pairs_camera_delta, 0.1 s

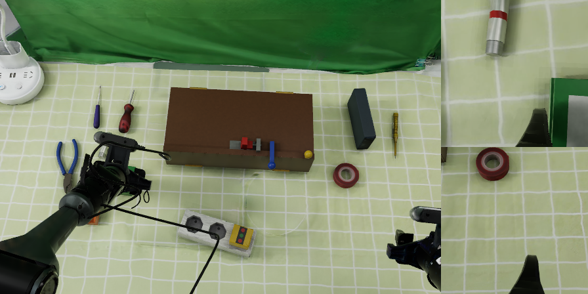R 354 163 861, 4 -18 98, 100 5 -3, 55. L -216 63 1052, -3 -1 100, 98 20 3, 57. Camera 1027, 0 -42 -91

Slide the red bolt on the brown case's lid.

R: position x=+0 y=+0 z=+0 rotation rx=+0.0 ry=+0.0 rz=+0.0 grip=+1 | L: position x=+1 y=-5 z=-35 rotation rx=+0.4 ry=+0.5 rz=-0.3 grip=+1
